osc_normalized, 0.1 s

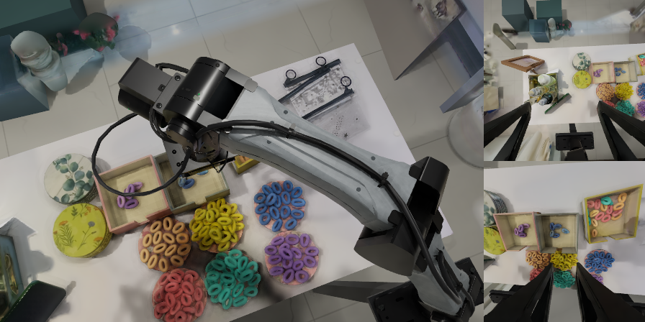R 349 -5 165, 10 9 -99, 1 -100 -9, 34. L 279 350 319, 48 -1 -88, -3 -100 -1, 98. Camera 150 -4 759, 28 -10 -96, -35 -94 0

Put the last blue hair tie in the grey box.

[0.002, 0.002, -0.001, 0.000, 0.000, 0.000, 0.31, 0.000, 0.000, 0.000, 0.000, 0.000, 0.000, -1.00]
